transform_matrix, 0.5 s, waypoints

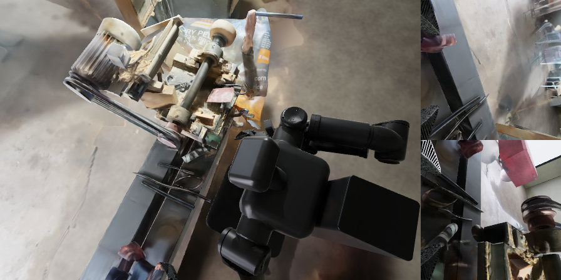R 166 -125 247, 79 50 -36, 42 -86 -29, 95. L 268 443 316, 75 -29 -60, -38 -92 -3, 95. Camera 147 159 1214, 13 -28 -95, -91 -41 0
right matrix: 0.450 0.415 0.790 0.166 -0.080 -0.863 0.499 -0.125 0.889 -0.288 -0.355 0.247; gripper: 0.095
left matrix: 0.545 -0.384 0.745 0.268 -0.254 -0.923 -0.289 0.443 0.799 -0.032 -0.601 0.316; gripper: 0.095

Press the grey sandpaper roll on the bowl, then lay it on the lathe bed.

right matrix: 0.383 -0.021 0.923 0.238 -0.032 -0.999 -0.010 -0.162 0.923 -0.026 -0.383 0.066
